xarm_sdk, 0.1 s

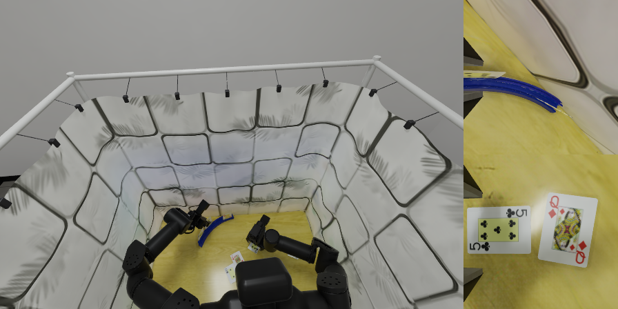R 379 -67 44, 0 0 -100, -63 -77 0, 75. L 522 221 116, 34 -37 -87, -73 -69 1, 28. Camera -64 75 1297, 70 -4 -72, -9 -100 -3
right.set_servo_cartesian([379.2, -66.7, 43.9, -179.9, 0.0, -39.3])
right.set_gripper_position(595)
left.set_servo_cartesian([522.0, 220.7, 115.6, 179.1, -30.0, -46.2])
left.set_gripper_position(225)

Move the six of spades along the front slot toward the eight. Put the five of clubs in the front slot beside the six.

right.set_servo_cartesian([381.0, -65.9, 37.0, -179.9, 0.0, -39.3])
right.set_gripper_position(593)
left.set_servo_cartesian([522.0, 220.2, 115.6, 179.1, -29.9, -46.2])
left.set_gripper_position(220)
